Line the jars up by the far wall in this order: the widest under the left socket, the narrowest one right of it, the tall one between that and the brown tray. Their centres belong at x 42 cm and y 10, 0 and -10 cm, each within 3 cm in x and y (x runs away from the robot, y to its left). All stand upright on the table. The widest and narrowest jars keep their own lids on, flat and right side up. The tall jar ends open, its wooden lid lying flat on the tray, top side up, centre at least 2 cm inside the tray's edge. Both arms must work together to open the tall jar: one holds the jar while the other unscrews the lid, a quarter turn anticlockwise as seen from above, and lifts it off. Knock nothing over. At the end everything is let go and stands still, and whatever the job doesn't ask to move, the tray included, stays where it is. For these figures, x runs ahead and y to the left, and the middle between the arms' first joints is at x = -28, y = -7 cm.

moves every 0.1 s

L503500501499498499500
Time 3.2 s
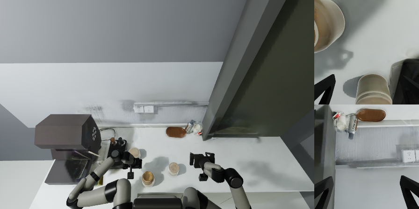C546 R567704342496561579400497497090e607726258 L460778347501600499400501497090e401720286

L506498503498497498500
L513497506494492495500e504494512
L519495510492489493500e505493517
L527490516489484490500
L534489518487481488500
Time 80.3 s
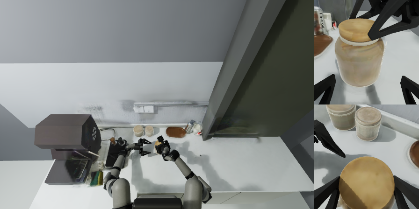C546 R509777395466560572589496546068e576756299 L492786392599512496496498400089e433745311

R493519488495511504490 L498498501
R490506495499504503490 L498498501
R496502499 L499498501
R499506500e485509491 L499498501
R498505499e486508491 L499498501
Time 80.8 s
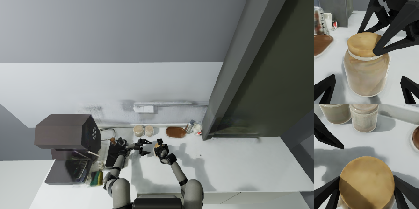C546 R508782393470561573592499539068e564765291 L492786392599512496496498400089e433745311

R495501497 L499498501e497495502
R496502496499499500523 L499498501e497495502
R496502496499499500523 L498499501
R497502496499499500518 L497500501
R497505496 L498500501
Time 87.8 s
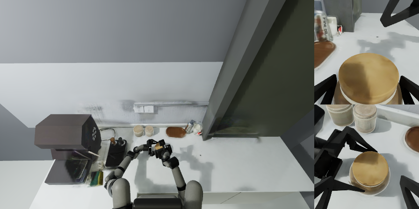C546 R511771384469561573592499539089e557770284 L511786392599511506506500400086e435746311

R500502501 L500505499499501501514
R500505503 L500504500499501500505
R500510507 L500506499
R501514511 L500505499
R501515513 L499505498
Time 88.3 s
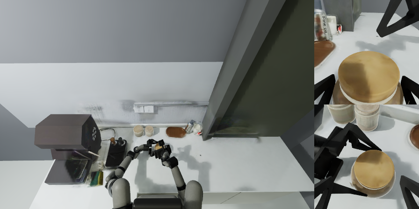C546 R510774385468561572591501540089e557770284 L511787393599511506506500400090e436746312

R500513513 L499505498
R501510512e493501501 L499504498
R502506508e493502499 L499504498
R500505506 L499504498
R499505506 L499504498
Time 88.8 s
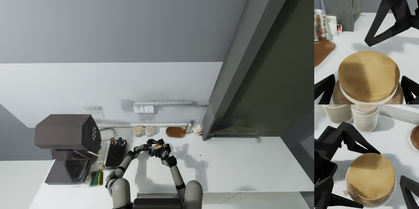C546 R509779390468561573592500540089e555770285 L511787393599511506506500400090e436746312

R499506507 L499504498
R499507506 L499504498
R500507505 L500503498500500501494
R500507504 L500503498500500501494
R500507503 L500503498500500501494
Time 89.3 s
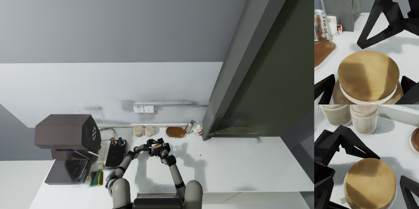C546 R509780393468560573592500540089e555770286 L511787393599511506506500400090e436746312

R500505502 L500503498500500501489
R501505501 L500503498
R502504500 L500503498
R502504500 L500503498
R501504500 L500503498
R501504500 L500503498
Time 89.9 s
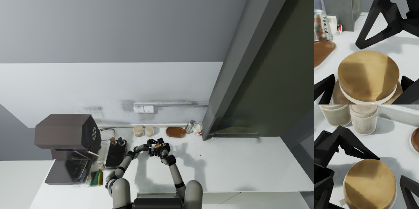C546 R508780393468560573592500540089e554770287 L511787393599511506506500400090e436746312

R502504500 L500503498
R502504501500500499463 L500503498
R502504500500500499463 L500503498
R501503500500500500476e497501498 L500503498
R498502499500500501485e496501498 L500503498
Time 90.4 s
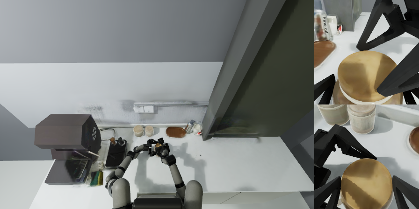C546 R510780393469560574592499539068e555769287 L511787393599512506506501400090e436746312

R499503499499500500485 L500503498
R499504498499500500485 L500503498
R499503499 L500503498
R499503499 L500503498
R499503499 L500503498
R499503499 L500503498
R499503499500499500490 L500503498
R499502499500498500490 L500503498
R499502499500495500490 L500503498
R498501499500491501490 L500503498
R498501499499488501490 L500503498
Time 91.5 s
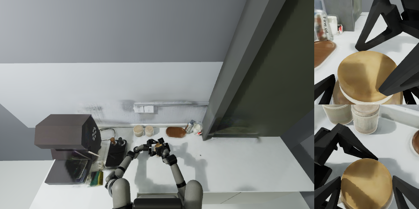C546 R509780394464560571589499546068e558768288 L511787393599512506506501400090e436746311

R498501498499486500490 L501503498
R498501498500485500490 L501503498
R498501499500484500490 L500503498
R498501499500484500490 L501503498
R498501499500485500490 L501503498
